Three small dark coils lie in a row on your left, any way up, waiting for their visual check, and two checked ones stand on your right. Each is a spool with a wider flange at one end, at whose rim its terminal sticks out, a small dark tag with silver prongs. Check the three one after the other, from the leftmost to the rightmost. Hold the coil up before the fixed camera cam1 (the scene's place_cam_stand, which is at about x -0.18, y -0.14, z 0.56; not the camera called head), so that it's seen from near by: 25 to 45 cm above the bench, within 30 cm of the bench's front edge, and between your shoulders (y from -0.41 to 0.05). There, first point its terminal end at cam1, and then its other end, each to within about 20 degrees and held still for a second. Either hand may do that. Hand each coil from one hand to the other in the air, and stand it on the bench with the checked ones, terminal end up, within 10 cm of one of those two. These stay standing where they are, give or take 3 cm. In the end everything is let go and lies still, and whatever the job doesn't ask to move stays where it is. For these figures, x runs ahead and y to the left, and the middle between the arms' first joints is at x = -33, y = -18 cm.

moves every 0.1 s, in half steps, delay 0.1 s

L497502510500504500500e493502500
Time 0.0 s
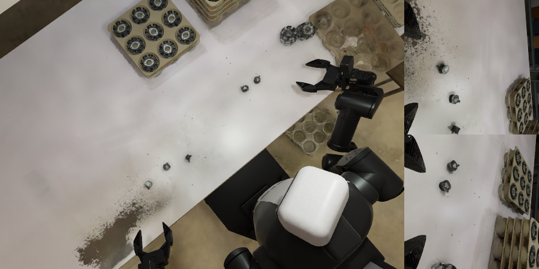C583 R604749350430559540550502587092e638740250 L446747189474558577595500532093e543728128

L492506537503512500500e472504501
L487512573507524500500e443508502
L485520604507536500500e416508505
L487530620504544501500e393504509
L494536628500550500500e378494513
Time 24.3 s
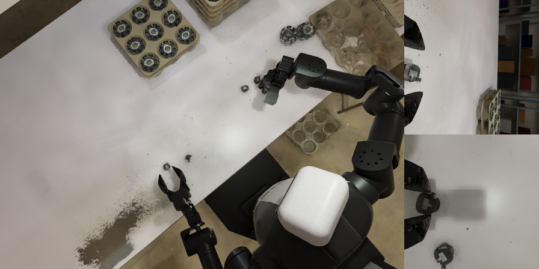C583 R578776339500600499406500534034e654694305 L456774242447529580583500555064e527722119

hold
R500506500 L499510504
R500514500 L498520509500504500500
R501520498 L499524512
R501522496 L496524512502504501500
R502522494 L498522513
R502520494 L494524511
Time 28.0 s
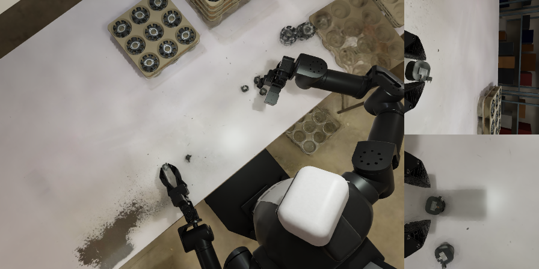C583 R578775338500600500406500534051e654694305 L454775246450529581585500552032e524724122

R499496502
R500496503
R498498503
R499498502
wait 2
L504454535507512510490e481500506
L528338616520544537490e430498517
L583208680533578570490e375488533
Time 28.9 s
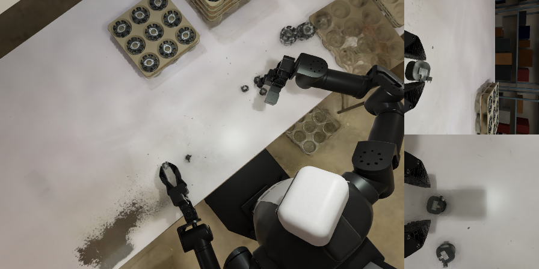C583 R578775339500600500406500534051e655694305 L456768252455524586589504545032e520723122

L565288619524552551490e411488525
L615292589523560560490e401472528
L692276577518582586490e374448535
L632324544517554560490e411460525
L614402508507542548490e436460519
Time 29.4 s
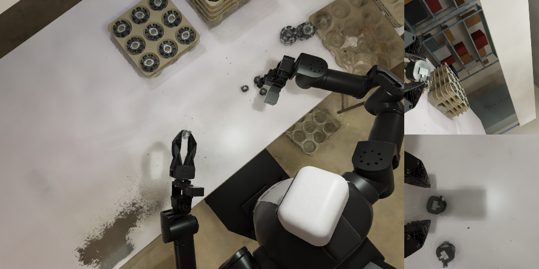C583 R578775339500600500406500534051e655694305 L486709280511493599583555495032e494717130

L602442497502536544490e446462515
L558452496506520525490e468476509
L513494500501504506490
hold
hold
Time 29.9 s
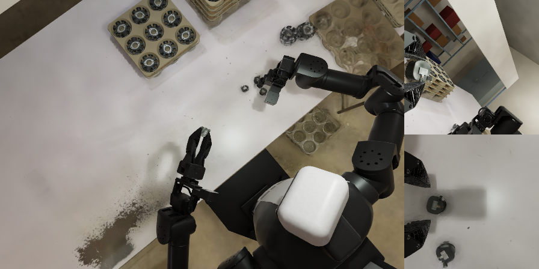C583 R578775339500600500406500534051e654694305 L502698280531496595567572482032e485711132

hold
R470484490498494506500e489502504
R393434462494478521500e464504515
R303362422494456541500e431504528
R259292381496436555500e404494538
R355356421501458536500e436490525
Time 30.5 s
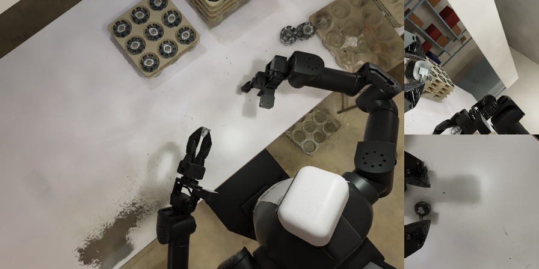C583 R551757326481598493402482513051e646694308 L502698280531496595566573482032e485711132

R373336402506454535500e429478524
R366288342510430543500e402464531
R405336383510448533500e426470522
R449366399514456525500e438464516
R463366377515448524500e432458514
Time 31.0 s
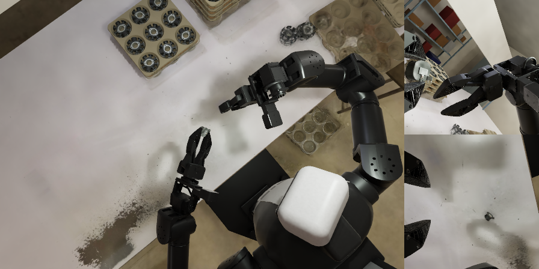C583 R521715297457589482417454468051e627688315 L502698280531496595566573482032e485711132

R474386395514458521500e443462510
R492454461508484509500e478482503
R499490492
hold
hold
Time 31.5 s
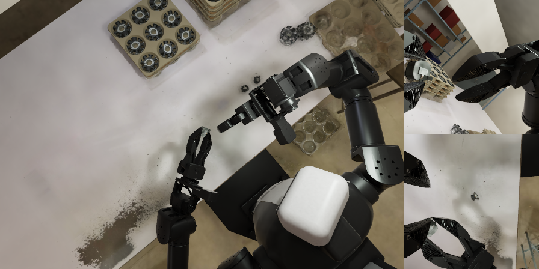C583 R516698282452585478432449448051e618683316 L502698280531496595566573482032e485711132

hold
L498502503e498502503
L494506511496500499490e494504511
L490510523488500499490e489506522
L489512532484502498490e485508534
L491512538482502497490e479508544
L492514541478504496490e473506552
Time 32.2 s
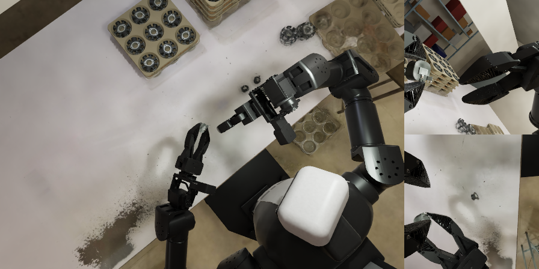C583 R516698282452585479432449447051e618683316 L500701285531504595567570475032e482712138

L500516543474506495490e469502562
L504514541472508497490e465496569
L515512534467512498490e462488574
L520510527464512498490e461478578
L528504516464514498490e461470578
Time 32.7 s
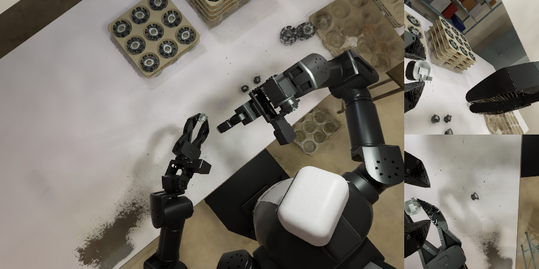C583 R516698282452585479432449447051e618683316 L501707294539530587567556451032e474710153

L532506504461516498490e462460577
L532504491462514501490e465452574
L530498480460512503490e468446569
L527496470460512503490e472442564
L522492467465510504490e476440555
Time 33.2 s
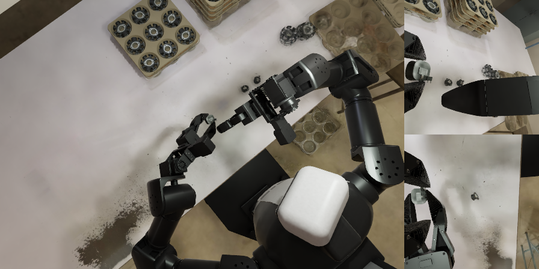C583 R516698282452585479432449447051e618683316 L509710292548558565560532427032e465700171

L516490462468508503490e481442546
L513490462472506504490e487448538
L507490468476502505490e490454530
L508492473482502504490e493464522
L504494485489502502490e498480513
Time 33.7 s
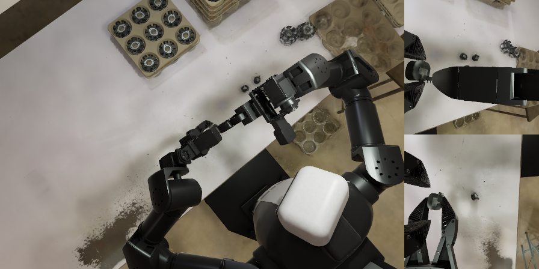C583 R516698282452585479432449447051e618683316 L512709282549574545555513418032e461687181

L502498494e498492506
hold
hold
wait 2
R496510499
R491516498
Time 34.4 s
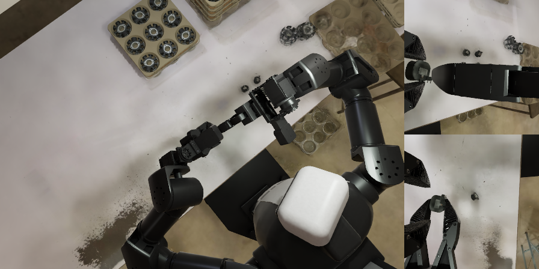C583 R516698282452585479432449447051e618683316 L512709281549576542555510417032e461685183

R491518496
R491518496e509486504
R491518496e512482504
R496516502
R494512501
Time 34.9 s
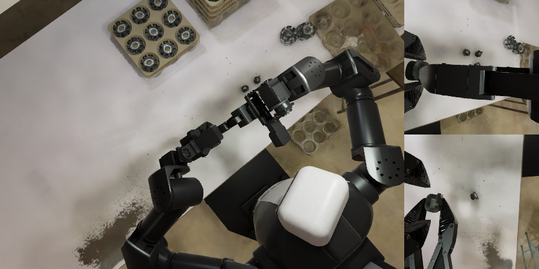C583 R514702280452585479433449447051e618681317 L512709281549576542555510417032e461685183

R494510501
R494512498
R494512498
R494512498e504492501
R494510498e506490502
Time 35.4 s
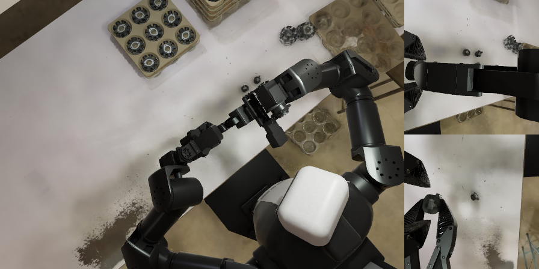C583 R513705280452585479433449447051e618682316 L512709281549576542555510417032e461685183

R496508502
R499504502
R497504500
R496506499
R496510499
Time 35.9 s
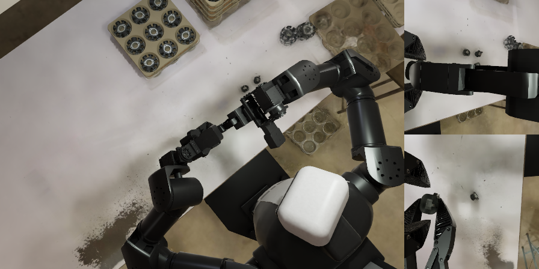C583 R512706280452585479432449447051e618681317 L512709281549576542555510417032e461685183

R494510498
R494510498
R494510498
R496510499
R498506499497502500460
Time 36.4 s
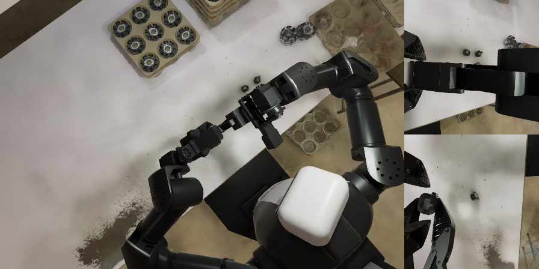C583 R511708279452585479432449447051e617682316 L512709281549576542555510417032e461685183

R498504499497502500460
R500502500500500500460
R500502500500500500466
R500502500500500500466
R500502500500500500466
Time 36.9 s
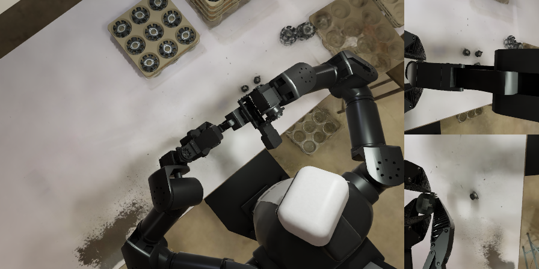C583 R510709279452585479432449447034e617682316 L512709281549576542555510417032e461685183

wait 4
L500500500500500500533
L500500500500500500533
L500500500500500500526
L500498500500500500510
hold
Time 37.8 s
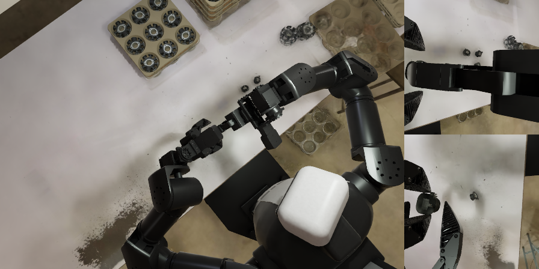C583 R510709279452585479432449447034e617682316 L512709281549576542555510417063e461685183

hold
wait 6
R511476508e509490502
R536432519e525470506
R542420524e530464507
R521454516e518480503
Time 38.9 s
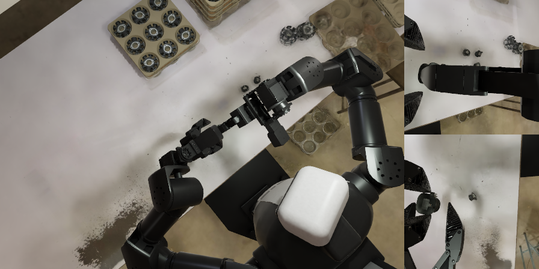C583 R515701281453585478432449447034e619679317 L512708281549576542555510417064e461685183

R505490504
hold
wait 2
R503502500497502498490e503502500
R506506495486506495490e504510498
R513510490474508491490e508522496
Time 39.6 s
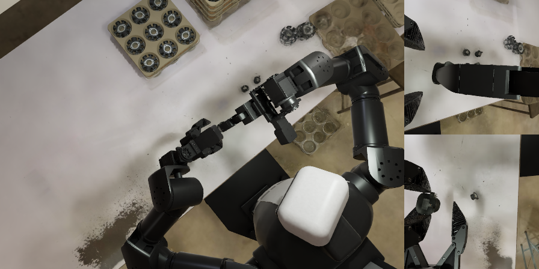C583 R517698281453585477431448449034e621678317 L512708281549576542555510417064e461685183

R520516487461512486490e512532494
R526516485450516480490e517540490
R533516482442518474490e521546488
R537514480434520471490e524550485
R543512480430520467490e529554482
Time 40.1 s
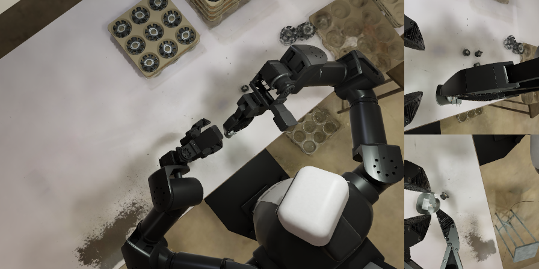C583 R524700276463577448418447481034e625686315 L512708281549576542555510417064e461685183

R549506482425518463490e532556477
R552498484422516461490e536554475
R554492491418514459490e539552472
R557484498417512460490e542550467
R558478506419508461490e545548464
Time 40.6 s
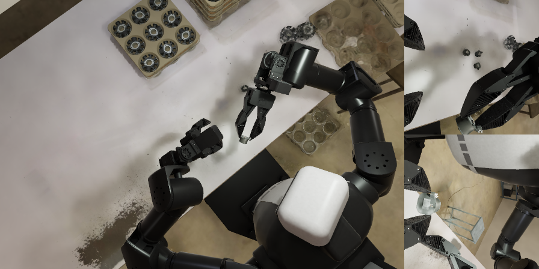C583 R538698270473536410404481521034e634699309 L512708281549576542555510417064e461685183

R559474514419504464490e545542464
R559470522421502468490e545536464
R557470530429502471490e545530464
R555472536435500476490e542524467
R551474538442498481490e538520469
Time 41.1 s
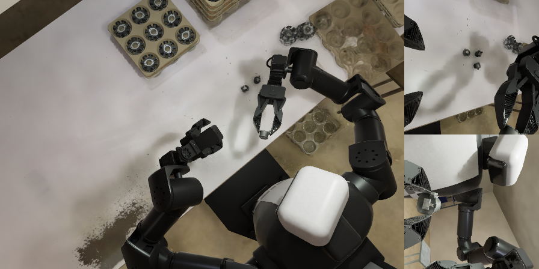C583 R553688274474477406405526519034e644709301 L512708281549576542555510417064e461685183

R545478536449498484490e532516471
R538482533458498489490e527512478
R528488526470500493490e520506483
R517494518484500495490e513504490
R507498508494500498490e505502496
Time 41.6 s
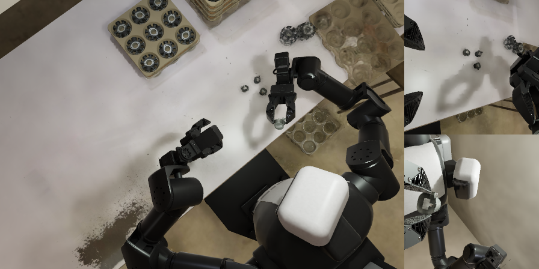C583 R562683281472447420409540505034e651712295 L512708281549576542555510417064e461685183

R502500504
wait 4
L502502501e500502497
L503504502501500498500e500502497
L505508506501498496500e501504496
L508514509500498493500e501504496
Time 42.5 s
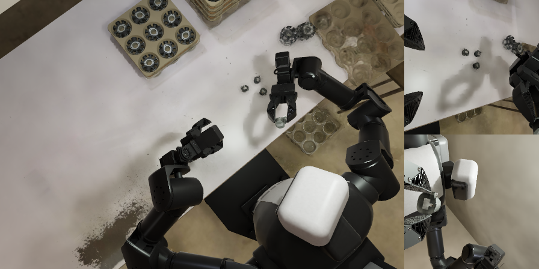C583 R563682282472446421409541505034e651712295 L513709281550575542555510417064e461685183

L512518511502496491500e499504494
L515520514500494490500e500504493
L516520515500494487500e501504496
L518520519501492486500e500506493
L517520520500488483500e500508490
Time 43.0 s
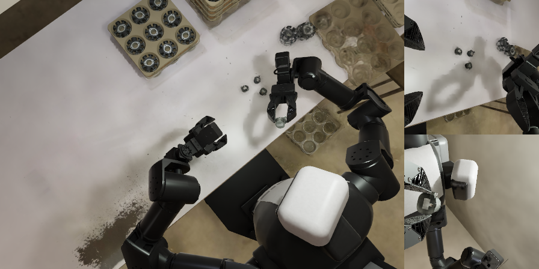C583 R563682282472446421409541505034e651712295 L517712285555570546559505420064e461686182

L518520523500486480500e500508490
L512518527500482477500e501508488
L508518529498478476500e501508488
L502518531496474475500e501508488
L493518532495468474500e501508488
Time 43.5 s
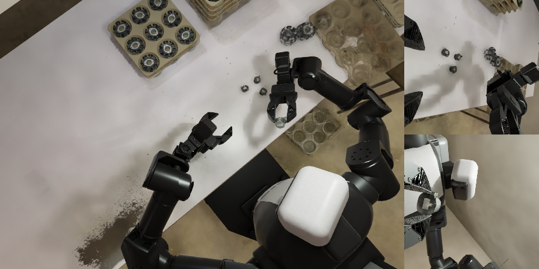C583 R563682282472446421409541504034e651712295 L522715292560557555571492430064e461687180

L482522534492464474500e501508488
L472528534486460475500e501506488
L459534532484456475500e500506490
L447542528481454476500e501508486
L436554519475452476500e502508487
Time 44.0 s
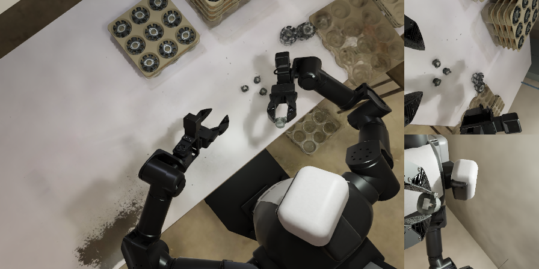C583 R563682282472446421409541504034e651712295 L515721301550550570586468461064e461689177

L428566509470450477500e502508487
L424574498467448478500e501508486
L422584484463448480500e501508486
L421594468459452482500e502508487
L426598455455454484500e501506488
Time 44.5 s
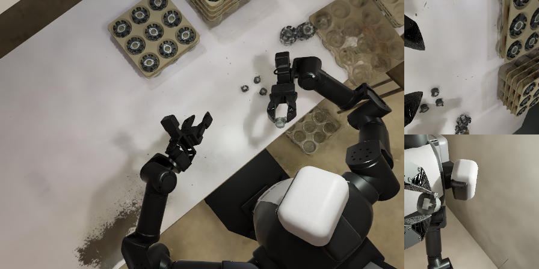C583 R563682282472446421409541504034e651712295 L497738301528564572583447515064e461691174

L432598441454456485500e501506488
L443594427454460485500e502506487
L450590417451462486500e502506487
L462582411451466486500e502506491
L472572411455470486500e502504491
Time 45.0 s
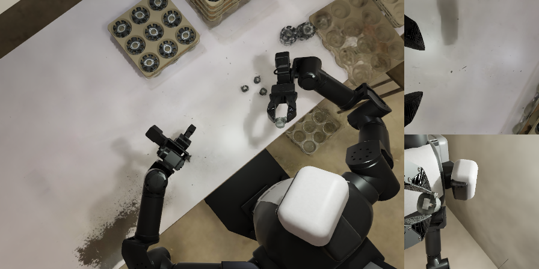C583 R563682282472446421409541504034e651712295 L482761283516587547560454565064e462692172

L479564412457474488500e501504488
L487552415460480487500e502504491
L493540422466484489500e502504491
L493532432472486491500e502502491
L498524446476488492500e500502493
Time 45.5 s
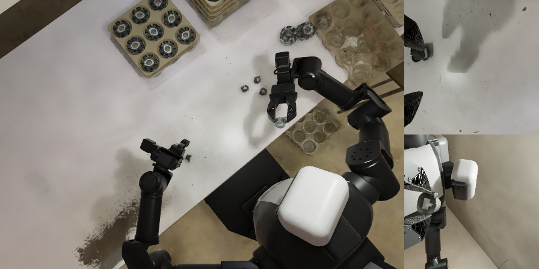C583 R563682282472446421409541504034e651712295 L479774261521597515540477589064e462693170

L498518459482490494500e501502496
L499510474490496497500e500500497
L498506486e500500497
L498502496
hold
